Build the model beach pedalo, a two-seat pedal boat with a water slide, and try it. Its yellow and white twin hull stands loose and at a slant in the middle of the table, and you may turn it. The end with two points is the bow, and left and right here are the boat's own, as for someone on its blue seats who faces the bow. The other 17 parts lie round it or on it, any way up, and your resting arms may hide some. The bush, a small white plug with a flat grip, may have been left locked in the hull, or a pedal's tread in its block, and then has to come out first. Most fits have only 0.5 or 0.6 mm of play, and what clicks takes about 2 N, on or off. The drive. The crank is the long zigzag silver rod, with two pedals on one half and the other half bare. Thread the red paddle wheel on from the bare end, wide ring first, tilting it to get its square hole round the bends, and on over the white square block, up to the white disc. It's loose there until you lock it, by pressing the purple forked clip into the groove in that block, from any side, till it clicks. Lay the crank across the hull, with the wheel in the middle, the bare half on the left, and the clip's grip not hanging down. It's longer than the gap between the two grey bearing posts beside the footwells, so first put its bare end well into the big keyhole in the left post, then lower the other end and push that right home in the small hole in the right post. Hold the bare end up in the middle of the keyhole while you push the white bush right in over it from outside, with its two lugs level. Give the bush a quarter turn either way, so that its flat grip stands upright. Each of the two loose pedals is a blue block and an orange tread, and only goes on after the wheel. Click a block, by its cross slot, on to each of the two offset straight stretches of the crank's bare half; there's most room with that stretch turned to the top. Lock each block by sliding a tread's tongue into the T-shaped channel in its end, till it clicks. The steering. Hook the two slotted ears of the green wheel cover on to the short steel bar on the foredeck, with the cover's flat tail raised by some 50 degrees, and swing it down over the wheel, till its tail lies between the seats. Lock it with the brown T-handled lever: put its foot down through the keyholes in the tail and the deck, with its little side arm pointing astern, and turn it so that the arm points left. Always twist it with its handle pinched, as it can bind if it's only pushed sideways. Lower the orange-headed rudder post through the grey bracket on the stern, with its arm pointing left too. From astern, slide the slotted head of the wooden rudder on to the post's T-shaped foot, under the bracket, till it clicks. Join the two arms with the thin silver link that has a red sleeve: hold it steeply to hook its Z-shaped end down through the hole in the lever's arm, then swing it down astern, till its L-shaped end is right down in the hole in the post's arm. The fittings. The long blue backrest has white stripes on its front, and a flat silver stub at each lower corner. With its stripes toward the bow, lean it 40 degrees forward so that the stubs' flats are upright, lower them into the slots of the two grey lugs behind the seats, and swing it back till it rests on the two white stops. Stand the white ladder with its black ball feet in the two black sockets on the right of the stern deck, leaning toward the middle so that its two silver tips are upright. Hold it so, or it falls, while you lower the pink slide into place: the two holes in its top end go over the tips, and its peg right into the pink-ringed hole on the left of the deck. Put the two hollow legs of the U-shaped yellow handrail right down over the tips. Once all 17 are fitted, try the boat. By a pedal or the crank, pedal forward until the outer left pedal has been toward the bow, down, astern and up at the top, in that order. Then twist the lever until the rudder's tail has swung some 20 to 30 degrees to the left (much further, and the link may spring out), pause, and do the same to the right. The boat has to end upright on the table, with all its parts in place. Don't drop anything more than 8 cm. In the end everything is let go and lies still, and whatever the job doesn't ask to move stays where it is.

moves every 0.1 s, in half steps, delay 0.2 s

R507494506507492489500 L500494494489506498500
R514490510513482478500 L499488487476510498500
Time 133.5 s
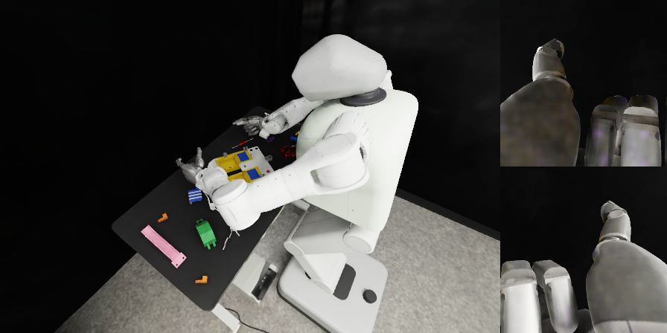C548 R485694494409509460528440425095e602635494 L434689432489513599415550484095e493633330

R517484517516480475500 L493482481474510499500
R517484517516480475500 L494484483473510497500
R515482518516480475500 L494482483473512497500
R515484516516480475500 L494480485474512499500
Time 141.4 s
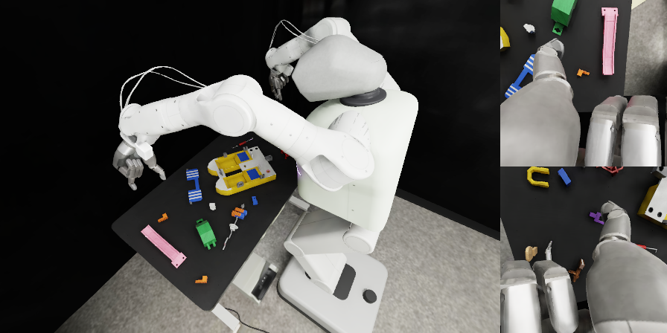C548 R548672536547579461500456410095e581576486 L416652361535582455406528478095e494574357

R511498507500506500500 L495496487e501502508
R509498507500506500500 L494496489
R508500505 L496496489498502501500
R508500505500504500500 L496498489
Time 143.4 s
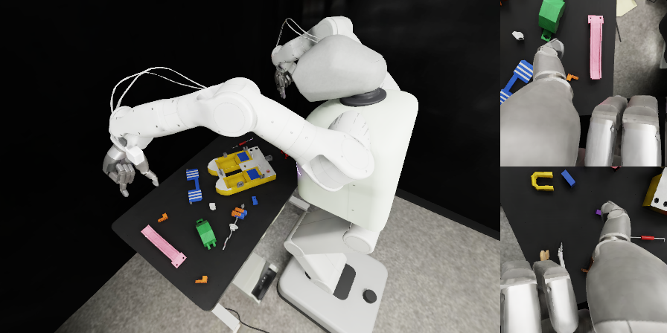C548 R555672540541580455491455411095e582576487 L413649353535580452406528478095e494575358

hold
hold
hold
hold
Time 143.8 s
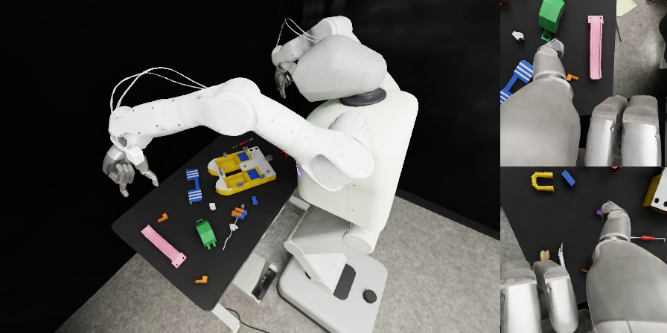C548 R555672540541580455491455411095e582575486 L413649352535580452406528478095e494575358

hold
hold
hold
R497498493 L510504505
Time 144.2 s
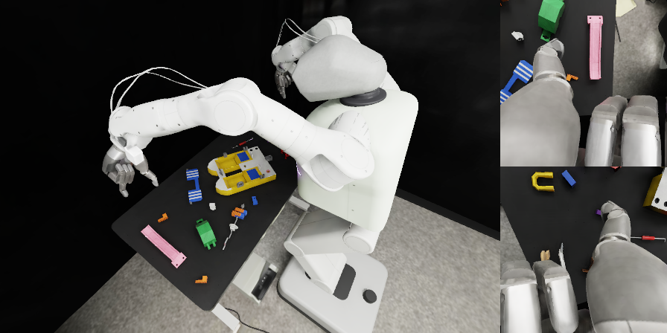C548 R555672540541580455491455411095e581575486 L413649352535580452407528478095e495574359

R496496484500498500500 L519508512
R494494483500496500500 L522508513499500498500
R494494483499496498500 L522508513
R494496483499496498500 L522508513
R494496483499496498500 L523508515499500498500
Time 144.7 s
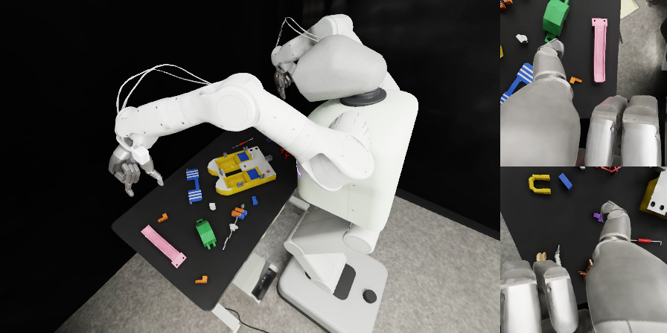C548 R554671536542579456492454411095e581573484 L418651355536580451407529478095e496572360

R494494483500496500500 L523508515
R494494483500496500500 L522508513499498498500
R494494483501496497500 L522508513
R495496482501496497500 L522508513499500498500
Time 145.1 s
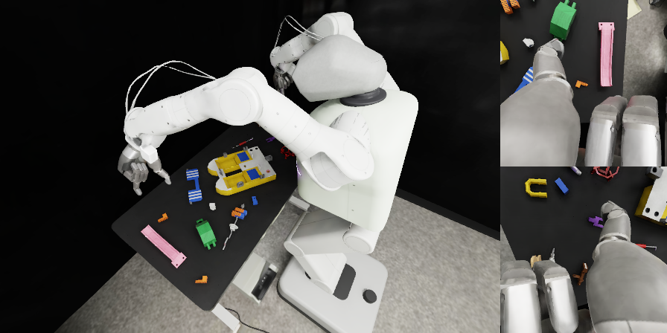C548 R552670532544579456495454411095e581571483 L423653358537579452407530477095e498569362

R493496481499496498500 L522508513
R493494481499496498500 L522510513501500497500
R493494481500496500500 L523508515
R494496483500496500500e487490483 L522508513499500498500
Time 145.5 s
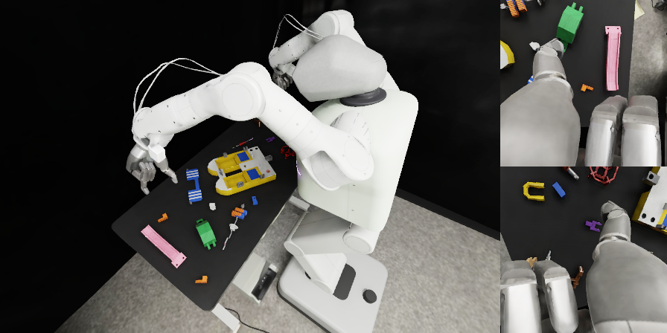C548 R551669528546578458496454411095e579569481 L427655360539578452408531477095e500568364

R494496483e485492482 L522508513
R493494481499496498500 L522508513499500498500
R494494483 L523508515
R494496483499496498500 L523510515499498498500e501494491
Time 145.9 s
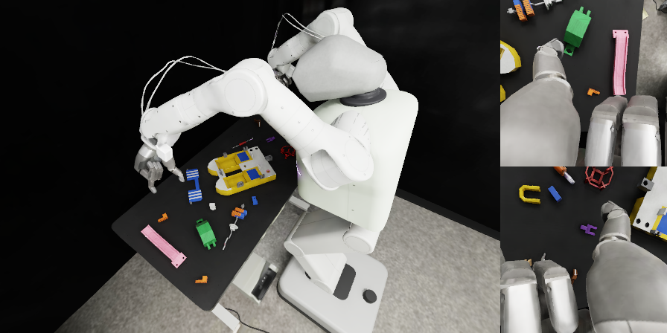C548 R550668525547578458498453411095e578567478 L432657363540578452408533477095e502566365

R493496481499496498500 L522508513e498494488
R493494481499496498500 L523508510499500496500
R494494483500496500500 L522508513
R495496482500496500500 L522510513
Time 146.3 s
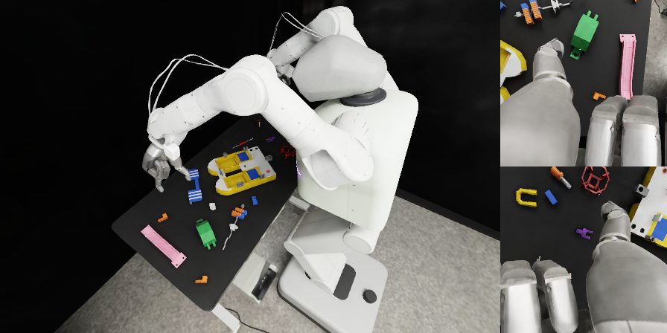C548 R548668521550577459500453412095e577566476 L437659366541577451409534476095e502565365

R494496483499496498500 L522508513501498497500
R494494483 L522508513e498496490
R495494481499496498500 L522508513e498496488
R493496481e491492482 L521510511499500498500
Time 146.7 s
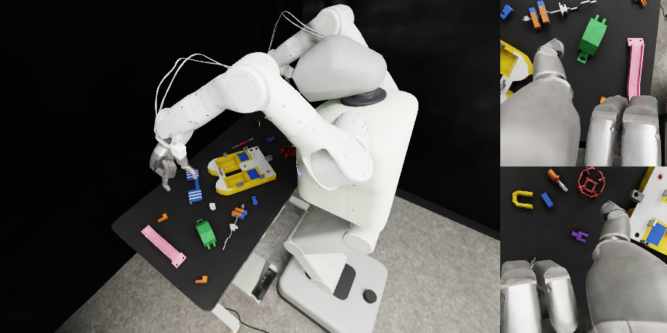C548 R547667518551576460502453412095e576564474 L441661369543576452410535476095e503564366

R494496483500496500500 L521508511
R494496485 L519508512
R496496491500496500500 L514504508499500498500
R496496491 L513504506
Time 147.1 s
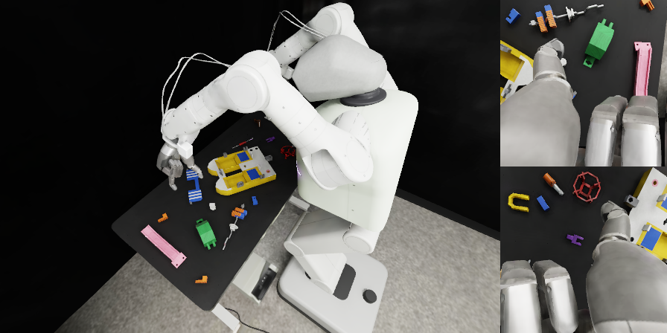C548 R546666513552576461504452412095e575562471 L446663372544576452410536475095e504563365

R496496489 L514506508
R496498489499498498500 L514506510
R496498491 L512504508499500498500
R496498491 L511504507
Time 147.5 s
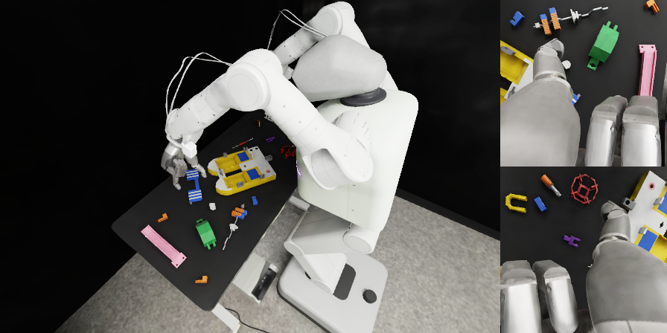C548 R545665511553576462505452413095e575562470 L449665373545575452411537475095e505563366

R497498493500498500500 L510504505
R497498493 L508504505
R498498494 L508504505
R498498494499498498500 L508502503
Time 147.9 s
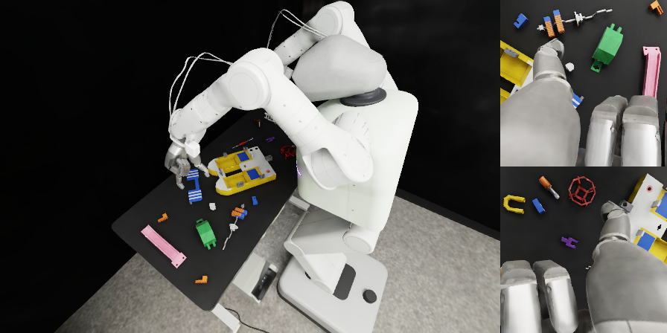C548 R545665510554575462506452413095e575561469 L451665374545575451411538475095e505563367

R498498494 L506502504499498498500
R498498494 L506502504
R499498496 L507502502
R499498496 L505502502
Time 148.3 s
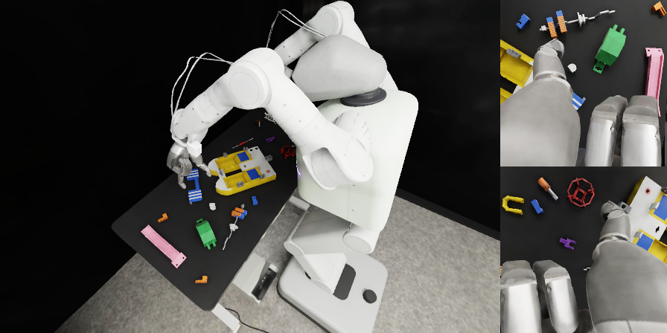C548 R544665508555575462507451413095e574561469 L453666375546574452411539474095e506563368

R500498496500498500500 L505502502
R500498494 L506502504
R499498496 L506502504
R499498496 L505502502
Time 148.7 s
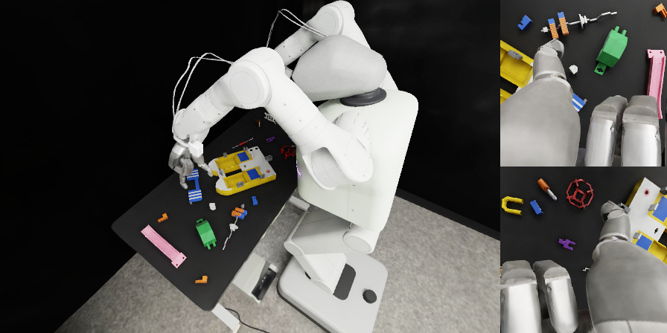C548 R544665507555575463507451413095e574560468 L454666376546574452411539474095e506563368

R499498496 L505502502
R497498497 L505502502
R498500494500498500500 L505502502
R499500496 L503500503
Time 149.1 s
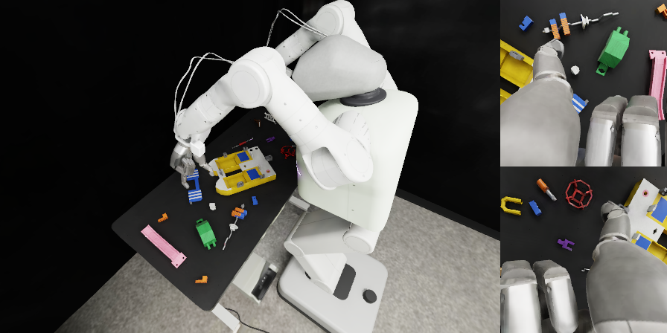C548 R544664507555575463508451413095e574560468 L455667376546574452411539474095e506563369

hold
hold
hold
hold
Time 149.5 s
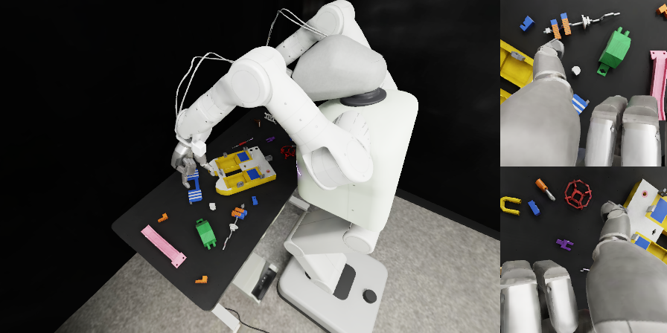C548 R544664506555575463508451413095e574560467 L456667377546574452411539474095e506562369

R492508495501492502460
R486516490500482504460
R483518489498480507471
R484516491500484506490
R488514492500488506495e513504518 L507506508504504499460
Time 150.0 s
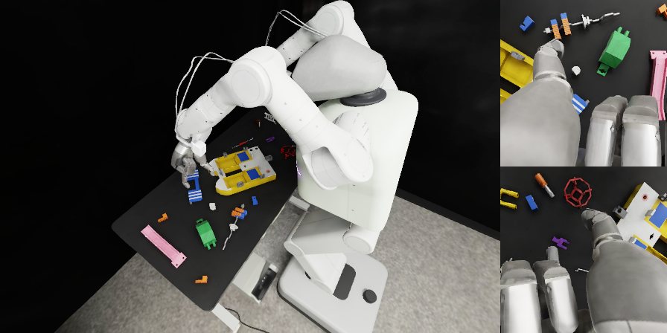C548 R541667505556576469519451415047e574560468 L456667377546574452411539474095e507562369

R491512493500488504500e515504522 L515510516507506497460
R490510495500490504500 L516512520508506499469
R489512493500490504500 L514512520508506499488
R492512495501490504500 L516512520508508499495
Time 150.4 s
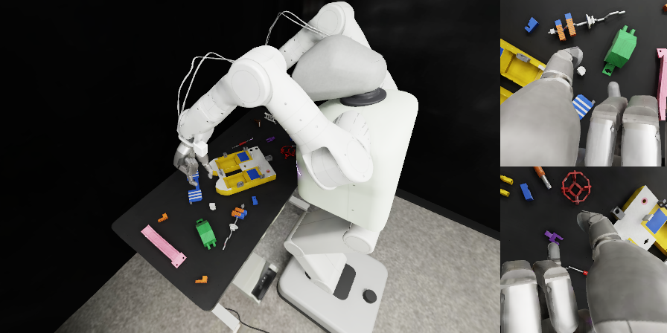C548 R539669503556579474528452417041e575561470 L458669380546576453411540479046e507562369

R491510493501490504500 L516512520508508499500e494496485
R491508493499490503500e507504512 L513510517508506499500e491498482
R492510495499490503500e508506514 L513510517508506499500
R492512497500490504500 L516510520508506499500
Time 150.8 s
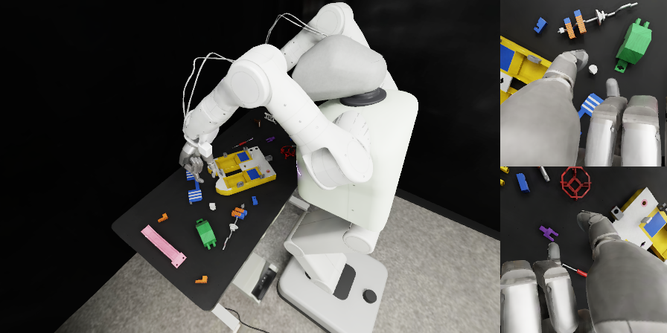C548 R536672501556580478536453419041e575562470 L461671384544578455410542486039e506561367

R489512493500490504500 L516512520508506499500
R489510493501490504500 L516512520508508499500
R490510495501490504500 L516512520508508499500
R492510495500490504500 L516512520508506499500e490502485
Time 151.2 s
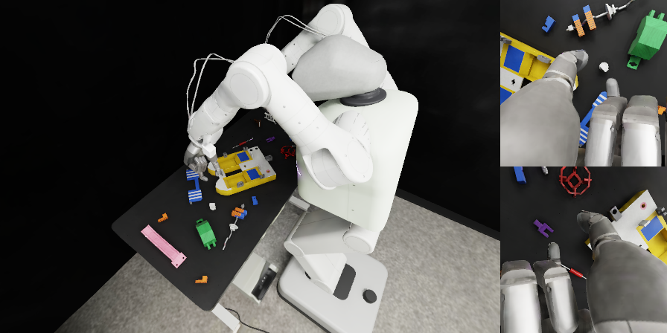C548 R534674500555582483543455422041e576563472 L465674388542580458410544493039e506561366

R492510495500490504500 L513510517508506499500e489504483
R492510495500490504500 L514510514507506497500
R491510493500490504500 L515512518507506497500
R491512493501490504500 L516512520508506499500
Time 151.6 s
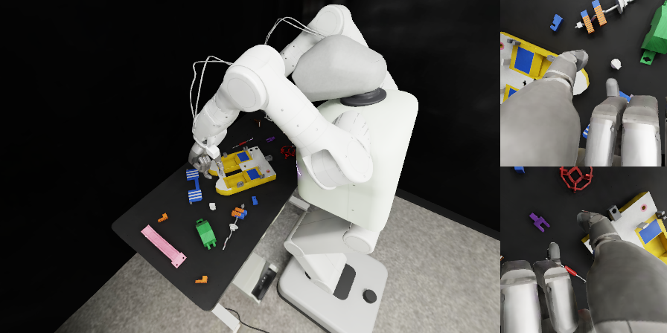C548 R532676499553584487550456426041e575563472 L468676392541582461411545500039e505561364

R489512493501490504500 L516512520508506499500
R489510493499490503500e502508510 L516512520508508499500
R492510495499488503500e504508511 L516514520508508499500e489506489
R494510496500490504500 L515512516508506499500e489506487
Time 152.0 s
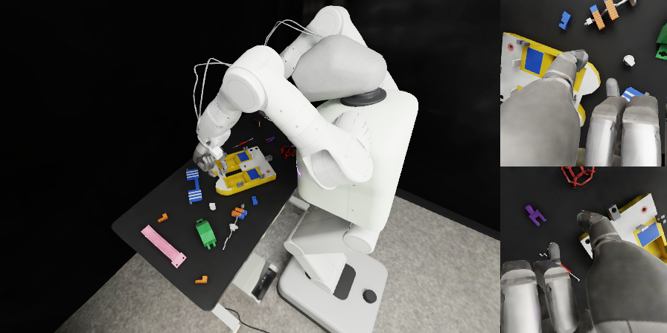C548 R530678498552585491557458430041e574564472 L471678396540584464411545507039e504562364

R491510493500492504500 L515510516508506499500
R489510493501490504500 L516510520508506499500
R490512495501488504500 L516512520508506499500
R491512493500490504500 L516514520508508499500
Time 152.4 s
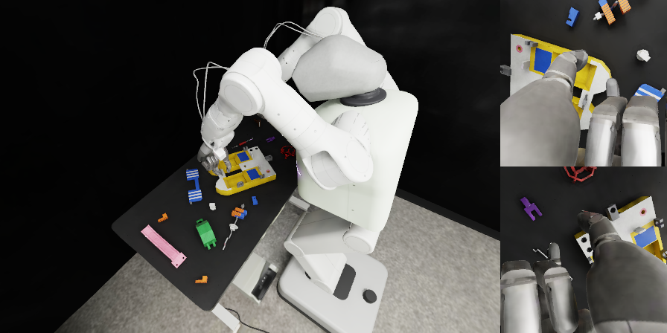C548 R529680497550586494563459434041e574565474 L474680399539586466412545513039e503563363

R491510493500490504500 L516514520508508499500
R489510493500490504500 L518512519508506499500e488510490
R492510495499490503500 L515510516507506497500e488510490
R492510495501490502500 L512510515507506497500
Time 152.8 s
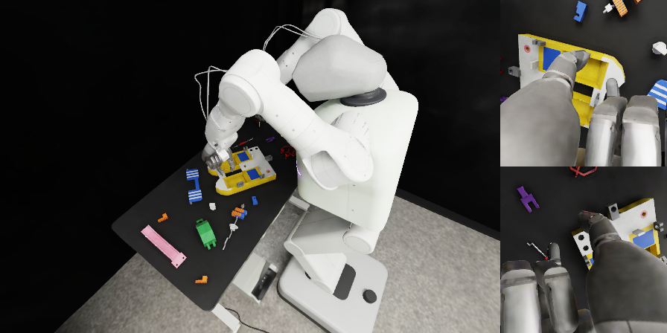C548 R526682495547588499570462439041e573567474 L478683404538588470413545521039e502564363

R490510495501490504500 L515512518508506499500
R489510493500490504500 L518514519508506499500
R491512493500490504500 L516512520508508499500
R489512493500490504500 L516512520508508499500
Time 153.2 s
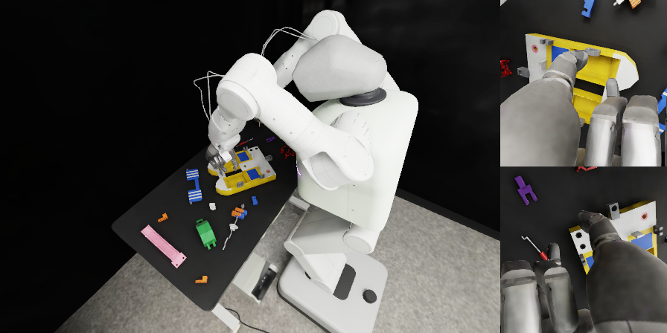C548 R524685494545589502575463445041e572568474 L481686408538589474415545527039e501566363

R491510493500488504500 L518512519508506499500
R492508495501490504500 L515512518506506500500
R492510495501492502500 L515512518506506500500
R490512495500490504500e502510510 L516512520508506499500e490514495
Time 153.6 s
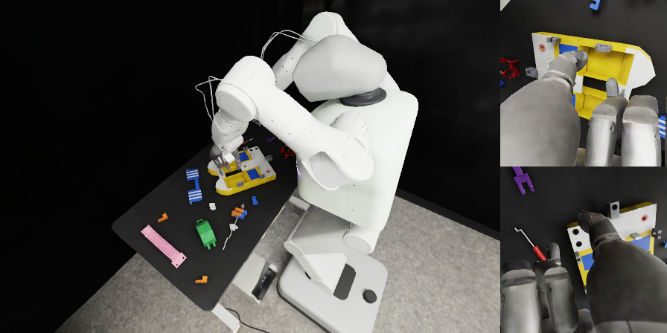C548 R522687493542590506580466451041e571569474 L485688412537590477417543534039e500568363

R489512493500488504500e502510510 L516512520510508498500e489516493
R492510495500490504500 L515512518508508499500
R491510493500490504500 L518512519507506497500
R489512493501490504500 L518512519507506497500
